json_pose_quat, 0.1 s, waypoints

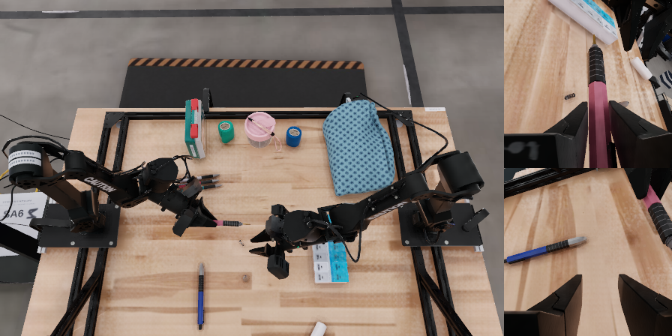R -80 9 105, -6 84 -54, 97 -9 -24, 25. L -13 121 90, -37 -85 -38, -75 2 66, 13. Camera -305 5 1044, 43 1 -90, 0 -100 -1
{"right": {"position": [-0.080, 0.009, 0.105], "rotation": [0.396, -0.686, -0.546, -0.275], "gripper": 0.025}, "left": {"position": [-0.013, 0.121, 0.090], "rotation": [0.546, 0.692, -0.462, 0.099], "gripper": 0.013}}

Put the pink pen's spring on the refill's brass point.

{"right": {"position": [-0.072, 0.032, 0.051], "rotation": [0.230, -0.838, -0.412, -0.275], "gripper": 0.026}, "left": {"rotation": [0.547, 0.690, -0.463, 0.102], "gripper": 0.000}}
